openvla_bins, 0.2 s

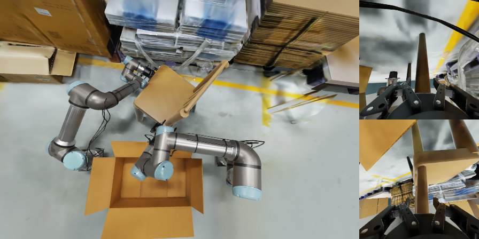R -55 32 820, 42 -68 60, -80 -59 -11, 71. L -160 -345 1256, 82 38 43, 32 -93 21, 70. Camera 1330, 11 -26 -96

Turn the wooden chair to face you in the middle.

130 125 130 128 128 128 208 131 130 131 127 130 128 203
